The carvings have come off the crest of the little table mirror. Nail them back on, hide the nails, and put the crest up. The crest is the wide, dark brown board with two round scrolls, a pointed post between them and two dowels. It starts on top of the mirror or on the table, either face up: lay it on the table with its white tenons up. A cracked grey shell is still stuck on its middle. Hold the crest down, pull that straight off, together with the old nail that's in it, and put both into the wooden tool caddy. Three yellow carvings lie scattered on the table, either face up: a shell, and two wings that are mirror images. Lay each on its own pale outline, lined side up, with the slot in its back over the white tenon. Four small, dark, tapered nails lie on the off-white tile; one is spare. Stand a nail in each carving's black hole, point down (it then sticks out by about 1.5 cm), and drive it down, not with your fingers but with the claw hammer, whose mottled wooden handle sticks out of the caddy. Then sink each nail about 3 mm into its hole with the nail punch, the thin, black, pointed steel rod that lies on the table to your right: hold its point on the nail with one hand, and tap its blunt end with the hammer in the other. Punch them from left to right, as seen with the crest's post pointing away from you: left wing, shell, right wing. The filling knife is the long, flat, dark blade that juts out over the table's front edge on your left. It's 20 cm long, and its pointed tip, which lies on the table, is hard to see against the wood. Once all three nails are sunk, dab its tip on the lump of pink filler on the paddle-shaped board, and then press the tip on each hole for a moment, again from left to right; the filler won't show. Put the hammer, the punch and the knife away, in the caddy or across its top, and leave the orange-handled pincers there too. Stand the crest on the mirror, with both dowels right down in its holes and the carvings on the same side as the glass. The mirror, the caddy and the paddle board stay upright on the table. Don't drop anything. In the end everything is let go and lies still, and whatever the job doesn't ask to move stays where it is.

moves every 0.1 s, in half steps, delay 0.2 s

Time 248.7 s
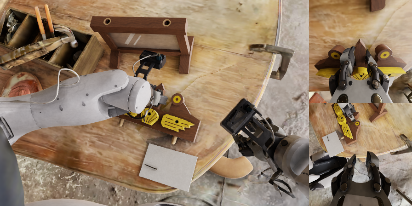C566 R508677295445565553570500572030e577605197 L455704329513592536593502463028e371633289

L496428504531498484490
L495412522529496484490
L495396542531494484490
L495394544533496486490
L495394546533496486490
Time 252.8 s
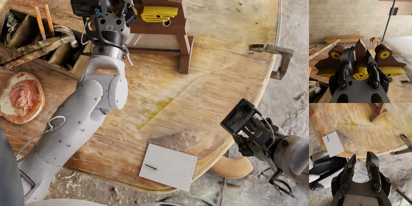C566 R508677295445565553570500572030e577605197 L448633373518483597598501482028e379657258

L498516502
L498522502
L500522502
L500520500
L500520500
L500522500
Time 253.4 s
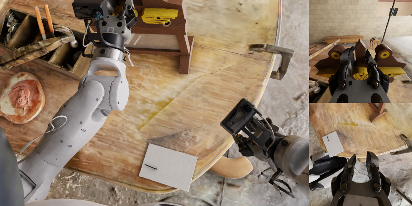C566 R508677295445565553570500572030e577605197 L447636373518483597598501482028e379658258

L500522502
L500520502
L500520502
L500524502
L500522500
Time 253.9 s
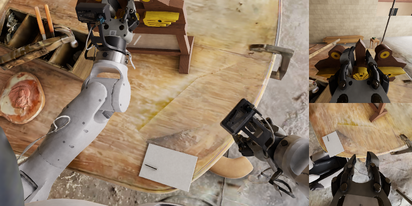C566 R508677295445565553570500572030e577605197 L448639374518482597598501481028e380658257

L500514500
L500510500
L500506500
L500506500
L500506500
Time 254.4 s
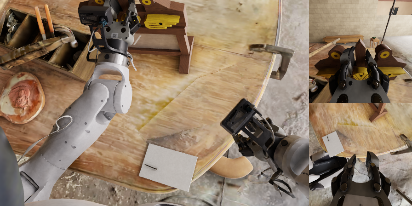C566 R508677295445565553570500572030e577605197 L448642374518483597598501482028e380658256

L500506500
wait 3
L500502500498500500514
L500500500498500500514
L500500500500500500512
L500506502
L500508502
